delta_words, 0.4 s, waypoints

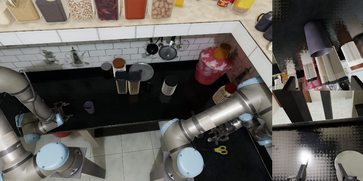R 603 1104 316, -71 64 -30, -23 19 95, 54. L -460 1013 484, 72 49 50, -41 -28 87, 87. Camera 1199, 2 84 55, 100 -3 0

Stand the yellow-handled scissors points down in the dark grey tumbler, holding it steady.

R right 88 down 37 near 77 tipaway 13 cw 10 tipright 12 open 1 L right 41 down 65 away 27 tipnear 14 ccw 2 tipright 8
